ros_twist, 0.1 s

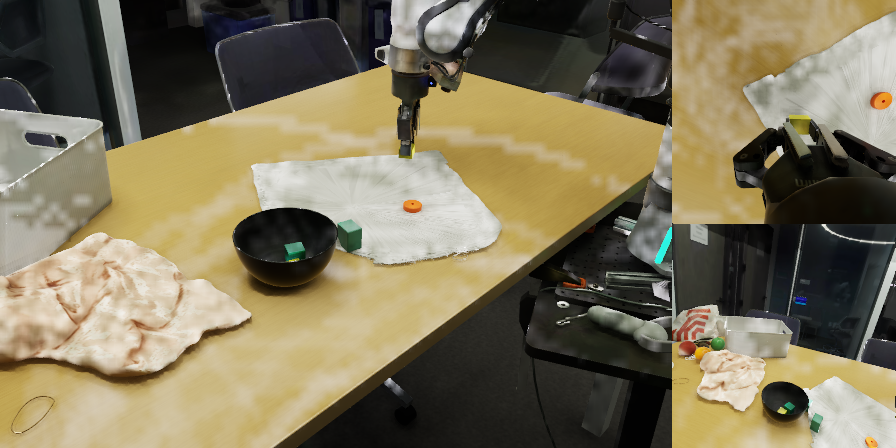R 521 -18 57, -1 -1 -100, -18 98 -1, 35. Camera 122 1175 606, 37 -78 -51, -90 -43 0

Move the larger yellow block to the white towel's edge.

twist: {linear: {x: -0.085, y: -0.108, z: 0.010}, angular: {x: 0.00, y: 0.00, z: 0.00}}
gripper: {position: 0.000}
